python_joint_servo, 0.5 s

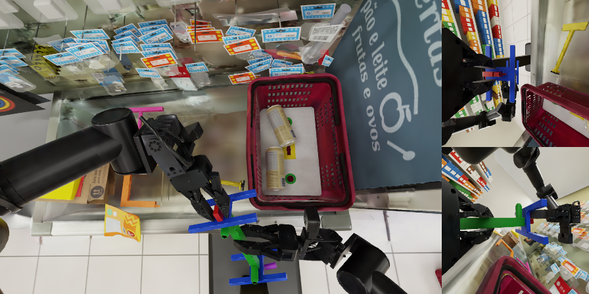R joints 16 -43 34 -113 -52 8 47, 194 35 198, 8 100 4, 73 -3 -68, 29. L joints -108 39 -128 -95 -141 50 71, 269 75 312, -65 -34 -68, 20 -94 27, 33. Camera 296 -6 882, 24 12 -96, -1 -99 -13
right.servo_j([0.278, -0.749, 0.598, -1.967, -0.909, 0.136, 0.824])
right.gripper.move(0.029)
left.servo_j([-1.893, 0.686, -2.237, -1.658, -2.454, 0.868, 1.234])
left.gripper.move(0.033)

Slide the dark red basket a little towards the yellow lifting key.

right.servo_j([0.536, -0.739, 0.570, -1.787, -0.663, -0.343, 0.907])
right.gripper.move(0.000)
left.servo_j([-2.040, 0.792, -2.303, -1.678, -2.263, 0.653, 1.282])
left.gripper.move(0.071)
